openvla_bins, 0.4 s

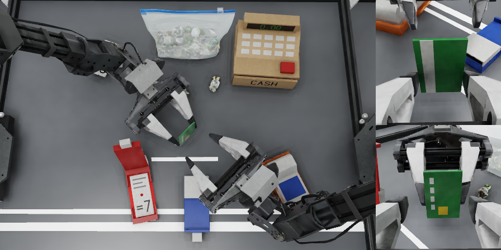R 28 49 744, -71 -64 31, 70 -68 20, 61. L -9 16 789, 68 72 11, -70 69 -19, 45. Camera 826, -1 -28 -96

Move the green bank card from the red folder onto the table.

121 118 132 129 128 127 245 128 128 128 128 128 128 0
